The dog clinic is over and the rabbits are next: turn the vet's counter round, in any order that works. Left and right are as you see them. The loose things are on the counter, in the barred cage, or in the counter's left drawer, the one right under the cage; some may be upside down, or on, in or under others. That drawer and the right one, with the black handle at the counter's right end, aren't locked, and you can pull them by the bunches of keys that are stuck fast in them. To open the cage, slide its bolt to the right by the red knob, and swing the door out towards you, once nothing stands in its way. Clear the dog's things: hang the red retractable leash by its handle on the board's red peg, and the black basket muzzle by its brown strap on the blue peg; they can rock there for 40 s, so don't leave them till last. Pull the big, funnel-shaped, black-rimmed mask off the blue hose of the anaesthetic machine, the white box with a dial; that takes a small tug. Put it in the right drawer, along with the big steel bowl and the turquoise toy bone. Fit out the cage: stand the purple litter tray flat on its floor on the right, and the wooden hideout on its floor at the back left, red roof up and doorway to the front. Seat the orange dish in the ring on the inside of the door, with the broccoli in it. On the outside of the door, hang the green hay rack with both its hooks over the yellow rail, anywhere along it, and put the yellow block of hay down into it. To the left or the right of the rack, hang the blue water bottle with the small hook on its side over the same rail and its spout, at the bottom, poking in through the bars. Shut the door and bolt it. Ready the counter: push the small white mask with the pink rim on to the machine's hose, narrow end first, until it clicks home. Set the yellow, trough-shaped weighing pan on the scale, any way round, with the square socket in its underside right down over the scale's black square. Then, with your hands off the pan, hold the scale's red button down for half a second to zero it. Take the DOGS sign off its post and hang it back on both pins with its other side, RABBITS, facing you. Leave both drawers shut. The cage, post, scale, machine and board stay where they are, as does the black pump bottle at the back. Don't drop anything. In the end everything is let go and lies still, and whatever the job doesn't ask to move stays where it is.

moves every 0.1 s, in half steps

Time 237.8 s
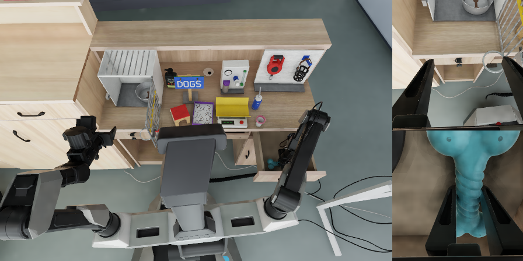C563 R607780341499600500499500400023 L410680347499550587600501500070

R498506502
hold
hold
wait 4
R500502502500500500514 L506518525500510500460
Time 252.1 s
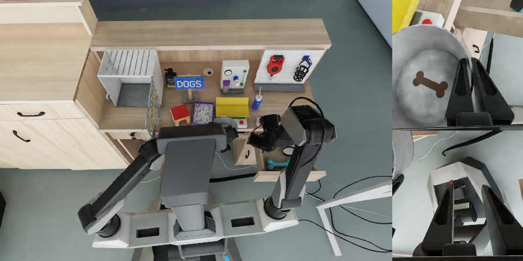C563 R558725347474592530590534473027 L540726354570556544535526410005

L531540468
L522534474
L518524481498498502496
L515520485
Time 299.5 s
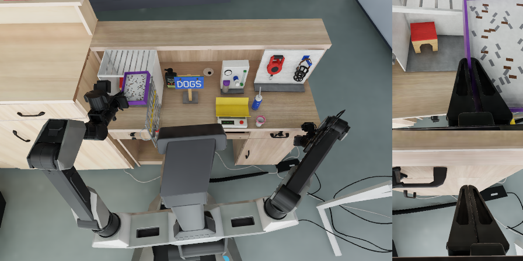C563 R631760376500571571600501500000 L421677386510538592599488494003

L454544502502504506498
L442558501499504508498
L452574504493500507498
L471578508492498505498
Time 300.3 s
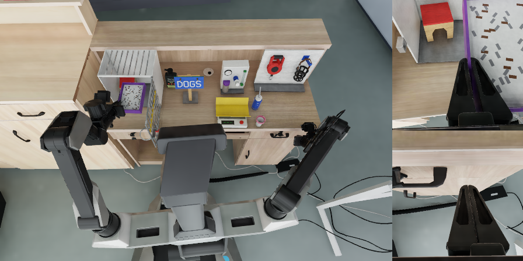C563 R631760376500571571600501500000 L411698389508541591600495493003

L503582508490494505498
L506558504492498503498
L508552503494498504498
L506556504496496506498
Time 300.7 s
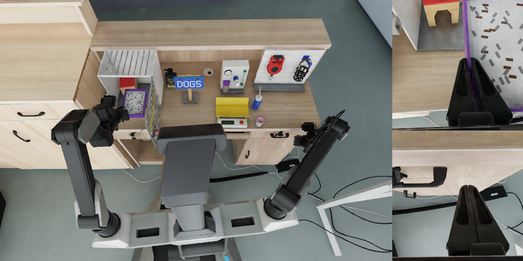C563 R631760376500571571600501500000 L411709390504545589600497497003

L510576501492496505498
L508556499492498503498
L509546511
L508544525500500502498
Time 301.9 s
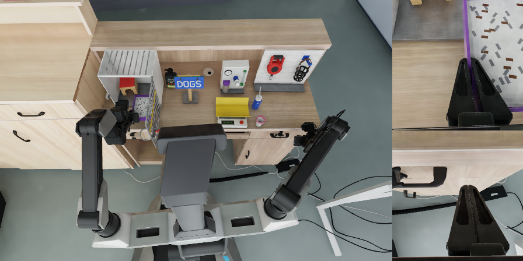C563 R631760376500571571600501500000 L415732399501550587600501499003

L503514510
L503514510
L503514510
L503514510
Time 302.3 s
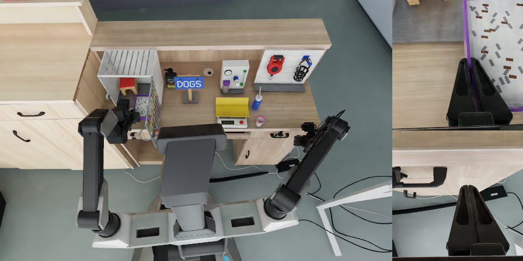C563 R631760376500571571600501500000 L416735402501550587600501499003

L504510506
L502506502
hold
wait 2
L504504526
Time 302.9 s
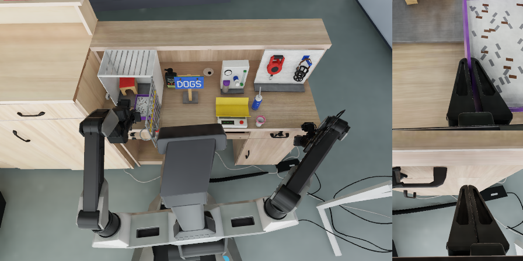C563 R631760376500571571600501500000 L416736403501551586600501499003

L506508551
L509506567
L508506569
L509504567
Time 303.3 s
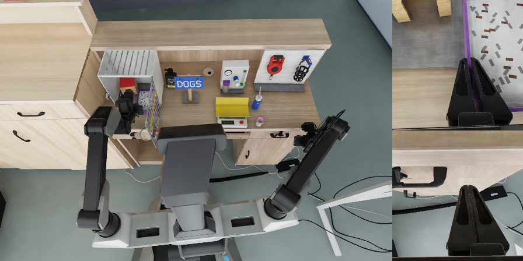C563 R631760376500571571600501500000 L417738415501551586600501499003

L507504559500502500498
L506502545
L505502537
L504504530
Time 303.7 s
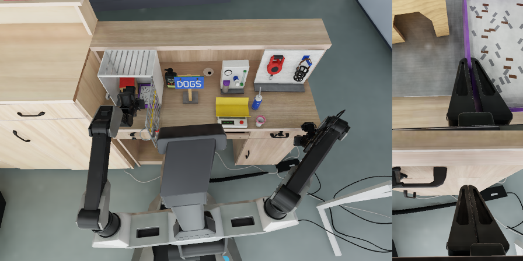C563 R631760376500571571600501500000 L418739423501551586600501498003

L504506526
L504504520
L505502516
L503504512
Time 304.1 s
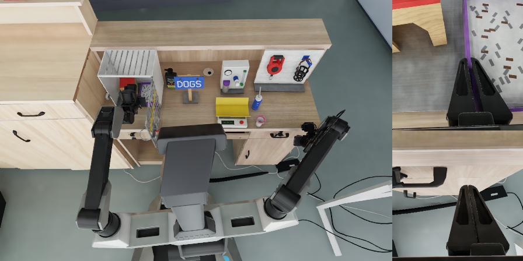C563 R631760376500571571600501500000 L419740427501551586600501498003

L503506512
L503508512
L503508514
L501504510
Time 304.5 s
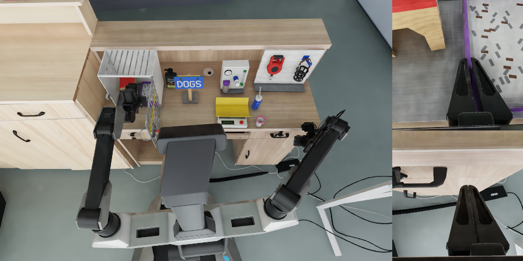C563 R631760376500571571600501500000 L419741429501551586600501498003

L502500504
hold
hold
L500500500500500500514
L500500500500500500514
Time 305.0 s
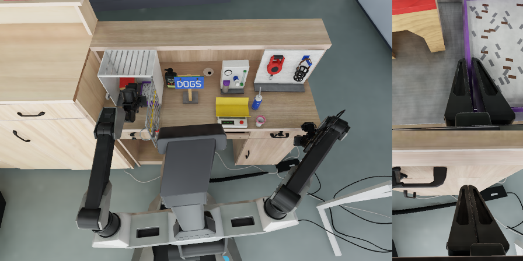C563 R631760376500571571600501500000 L419741430501551586600501498010

L500500500500500500510
hold
hold
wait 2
L500490480
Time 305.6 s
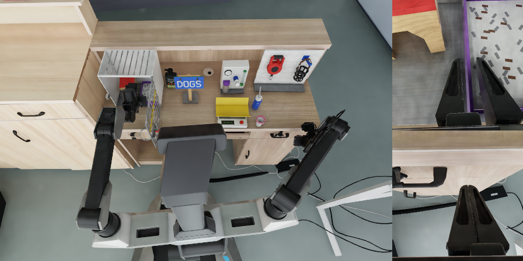C563 R631760376500571571600501500000 L419741429501551586600501498016

L499478462
L498468446
L497464438
L494468429
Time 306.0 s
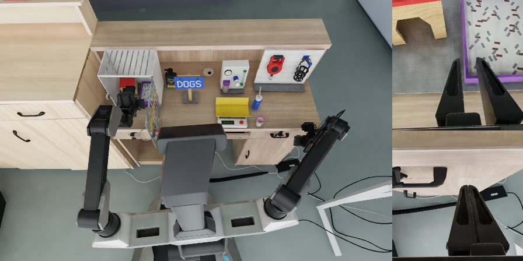C563 R631760376500571571600501500000 L419734419502550587600501498016

L492470429496498500500
L494484453
L482498454492492501540
L469506441490488501540
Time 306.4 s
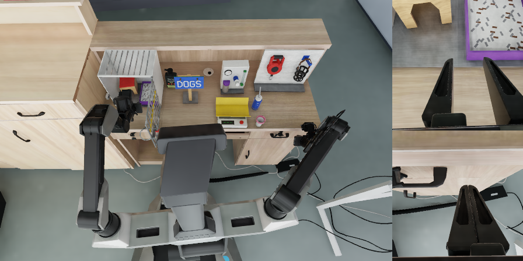C563 R631760376500571571600501500000 L418730411499551586600501500030

L469510439488488501534
L467510441486486503515
L461512439486484503506
L459516436486484501500
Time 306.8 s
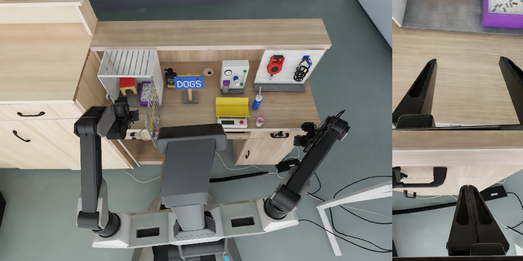C563 R631760376500571571600501500000 L412733397491560579599502510064

L465524433484488501500
L471528431484492503500
L475528432484494501500
L487536433484502499500
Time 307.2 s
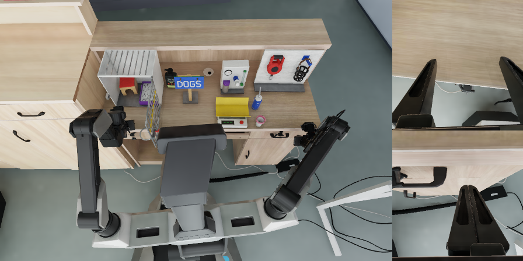C563 R631760376500571571600501500000 L407738385487568572599504514065

L495538437486506499500
L501538444486508499500
L500530456488506497500
L503524466492506497500
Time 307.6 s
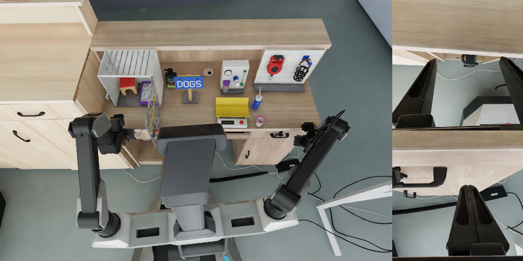C563 R631760376500571571600501500000 L407744376491573568600503509065

L504520472494508498500
L506522472494508498500
L504518478496506498500
L503516482496506498500
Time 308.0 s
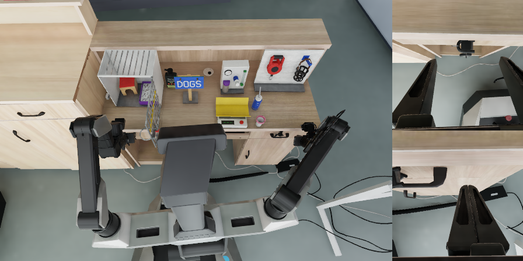C563 R631760376500571571600501500000 L409747372496575566600502504065

L501514484496504500500
L501512484496504500500
L503512484496504498500
L501512484496504498500
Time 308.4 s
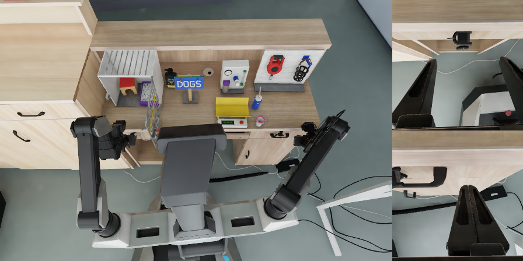C563 R631760376500571571600501500000 L410749370499576565600501501065

L499508488
L499506492
L498504496
L498504498
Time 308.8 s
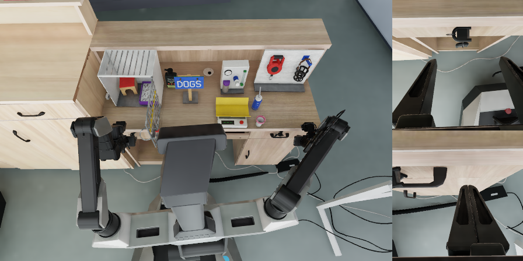C563 R631760376500571571600501500000 L410749369499576565600500501065

L498502498
L498502498
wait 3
L499522514
L496542530
L495554540
L497554542
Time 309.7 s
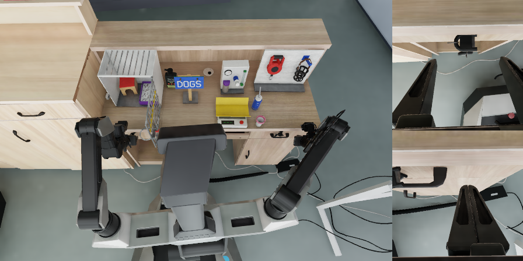C563 R631760376500571571600501500000 L409757374499577564600500501065

L499544538
L500536530
L501520518500500500460
L499506508500500500460
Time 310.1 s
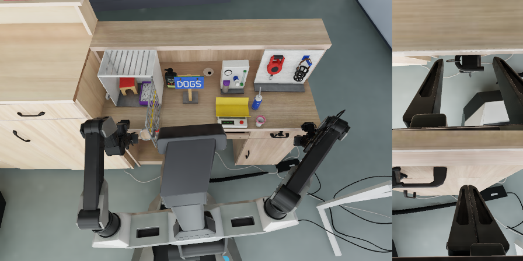C563 R631760376500571571600501500000 L409763379499577564600501501043

L500500502500500500460
L504498502500502500465
L504498502500502500465
L504500502500502500465
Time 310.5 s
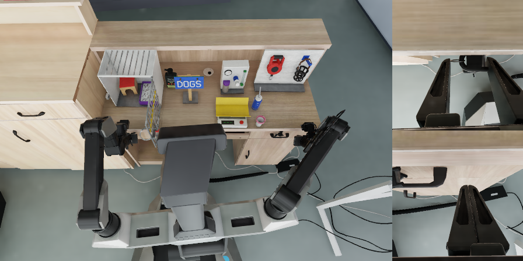C563 R631760376500571571600501500000 L408763379498577564600501502036

L502500472496500500490
L503500444490500499490
L501502418484500499490
L501502412482500499490
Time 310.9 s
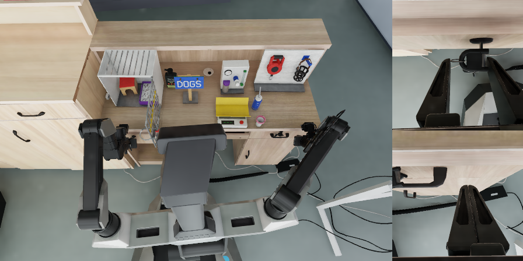C563 R631760376500571571600501500000 L408763369498580560600501502036

L503502438486500499490
L503502438486502499490
L502502428482500501490
L503502436484500499490
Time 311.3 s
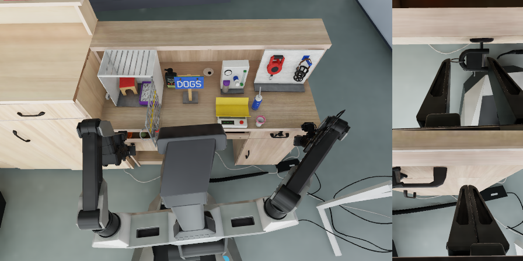C563 R631760376500571571600501500000 L408763358498585553600501502036

L501502434482500499490
L502502426480502500490
L501504438482502501490
L497504434480500502476
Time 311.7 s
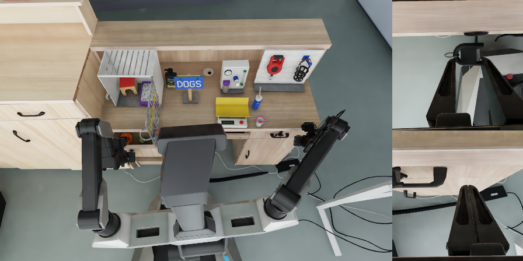C563 R631760376500571571600501500000 L410764348500589545600499500026

L498502424478500502475
L497504432480500502475
L498504426476500502490
L498502422476500502490
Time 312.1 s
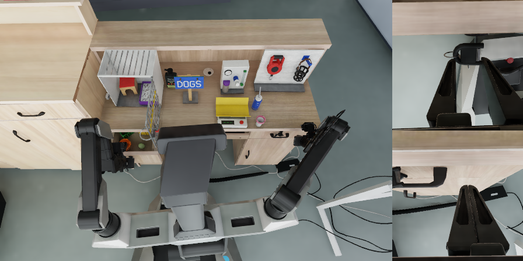C563 R631760376500571571600501500000 L410764338500593536600500500025

L498502430478500502490
L498502428476500502490
L497502432476500502490
L498504430476500502490
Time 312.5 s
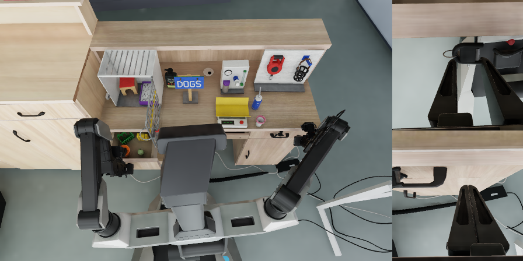C563 R631760376500571571600501500000 L410764329501597526600499500023

L497504444482500503490
L496504450484500503490
L496504452484500503490
L496504452484500503490
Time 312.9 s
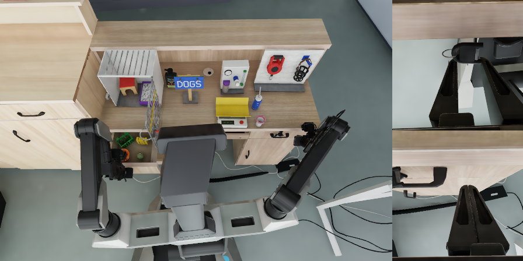C563 R631760376500571571600501500000 L410764323501598521600499500022

L496504454484500503490
L496504455484500503490
L495504457484500503490
L495504457484500503490
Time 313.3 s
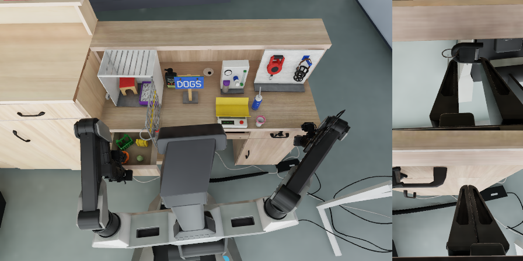C563 R631760376500571571600501500000 L410764320501598517600499500022

L496504455484500503490
L495504459486500503490
L495504465488500503490
L494504471490500503490
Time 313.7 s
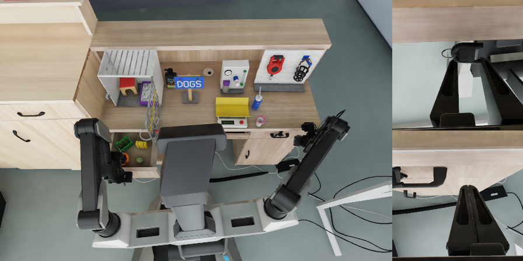C563 R631760376500571571600501500000 L410764318501599514600499500022

L494504475490500503490
L494506475490500503490
L494504475490500503490
L494504477492500503490
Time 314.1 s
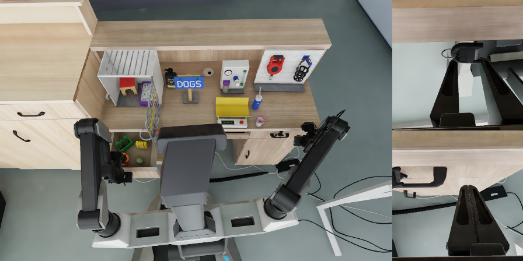C563 R631760376500571571600501500000 L410764317501599514600499500021

L494506477492500503490
L494506477492500503490
L494504477492500503530
L494504477492500503530
L495504484494498504523
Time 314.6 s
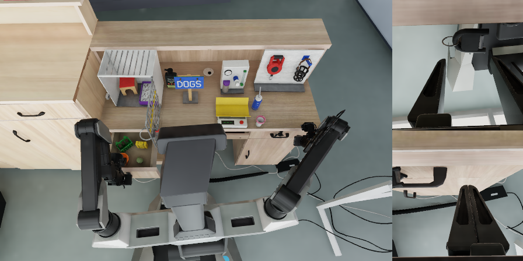C563 R631760376500571571600501500000 L409765314500600509600500500047

L498500502500500502505
L500498504
hold
L500500504
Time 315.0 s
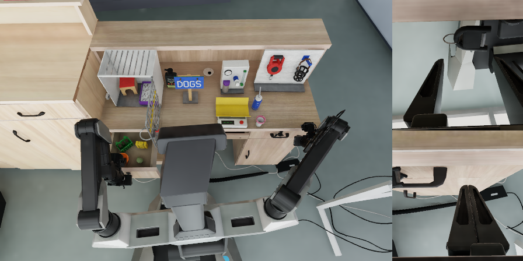C563 R631760376500571571600501500000 L409765313500600508600500500050

L500472500
L500444498
L500424502504500500500
L500422504
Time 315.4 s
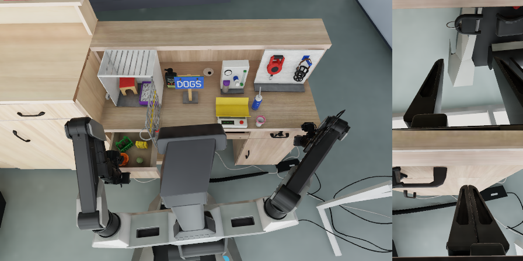C563 R631760376500571571600501500000 L409754313500600509600500500050

L499440534514500501520
L501456562526500500520
L501472560524500500510
L503480562524500500500
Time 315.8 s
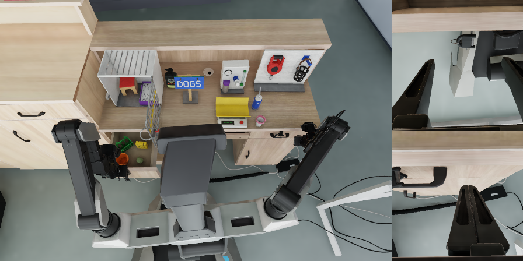C563 R631760376500571571600501500000 L409746322499598521600501500069

L504482575528500500500
L504482573526500500500
L504478571526500500500
L507476569526500500500
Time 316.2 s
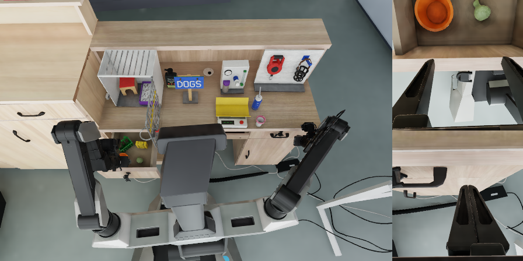C563 R631760376500571571600501500000 L409742336498592538600501501069

L505478561524500500500
L505484541516500499500
L503486532514500499500
L504486530512502499500
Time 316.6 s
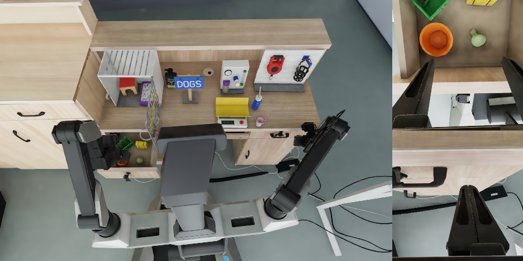C563 R631760376500571571600501500000 L409739343498588548600501501069

L504486528512500499500
L504488524510500499500
L504490520508502499500
L503490518506500498500
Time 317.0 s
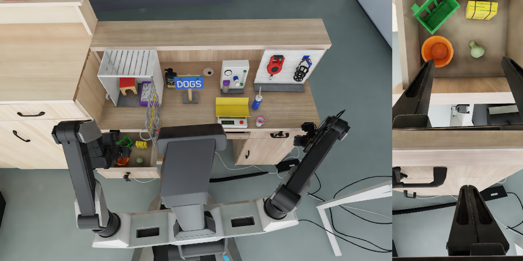C563 R631760376500571571600501500000 L410737348498585553600501501069

L505490518506500498500
L505492516508500499500
L505492514506502498500
L503496508
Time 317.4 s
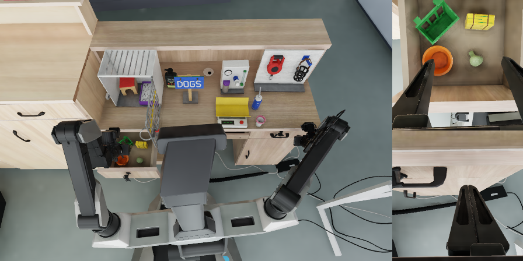C563 R631760376500571571600501500000 L410735351499582557600501501069

hold
hold
hold
hold
hold
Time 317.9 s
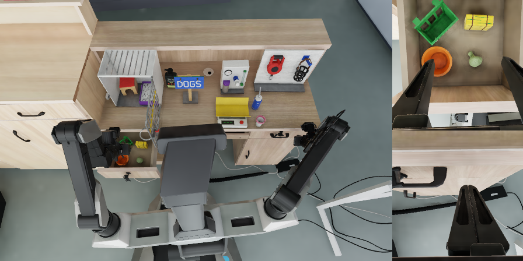C563 R631760376500571571600501500000 L410735351499582557600500501069

hold
L498504500498512504460
L496508502497522508460
L492512503495528510473
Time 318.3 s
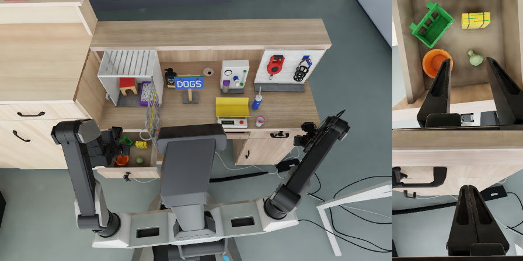C563 R631760376500571571600501500000 L411736351503583556599504488033

L490514503493534511493
L490514505493534511500
L490512505493534511500
L490512505493534511500
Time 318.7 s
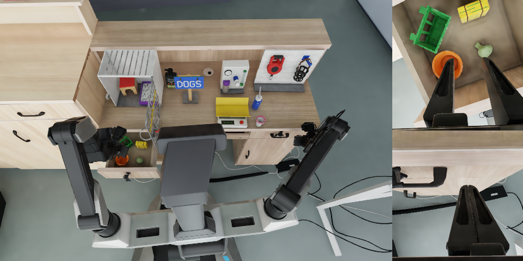C563 R631760376500571571600501500000 L410739351510586549591512461029

L490514505493534511500
L490514505493534511500
L490514505493534511500
L489514507493534511500
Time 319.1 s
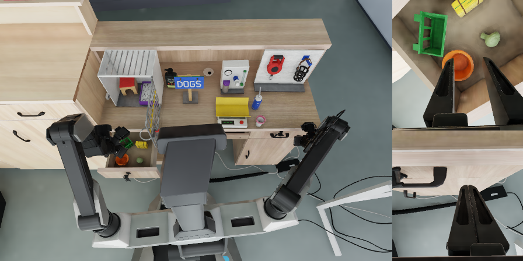C563 R631760376500571571600501500000 L409742352514590541576517438029

L490514505493534511500
L492514505493534511500
L492514505493534511500
L492514505493534511500
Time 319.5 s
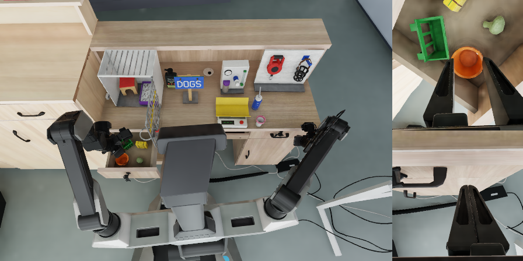C563 R631760376500571571600501500000 L407744353516593533555519419029

L490514505493534511500
L490514505493534511500
L490514505493534511500
L490514505493534511500
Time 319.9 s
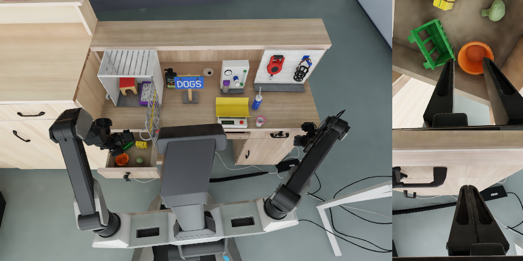C563 R631760376500571571600501500000 L406747353516596524530518406029

L490514505493534513500
L488516505493534513500
L490516503493536511500
L492516503493536511500
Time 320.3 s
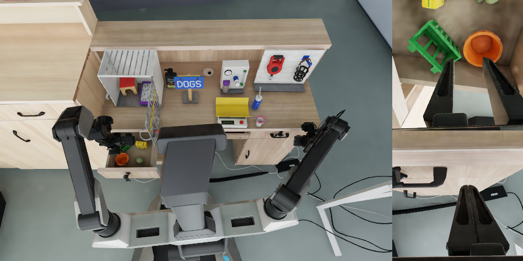C563 R631760376500571571600501500000 L404750353513598515503515401029

L492514503493536513500
L492514505493536513500
L494514505491534513500
L496510504495520508500
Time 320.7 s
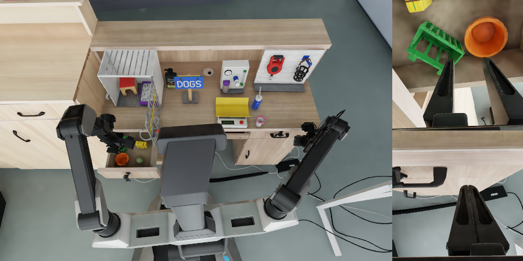C563 R631760376500571571600501500000 L402752354507599508480509403029

L496510504495522508500
L494512502493532509500
L498510502495520508500
L496510502495518508500
